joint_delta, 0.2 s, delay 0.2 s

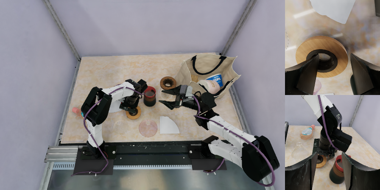R joints 27 56 23 47 -46 -2, 221 -58 264, 27 95 16, 93 -30 19, 50. L joints -38 111 75 -61 -17 -114, 275 116 24, 8 30 -95, 97 -25 0, 64. Camera -172 16 942, 51 4 -86, 0 -100 -4

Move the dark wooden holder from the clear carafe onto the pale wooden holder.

R475601707049458268499 L504455535447499509501
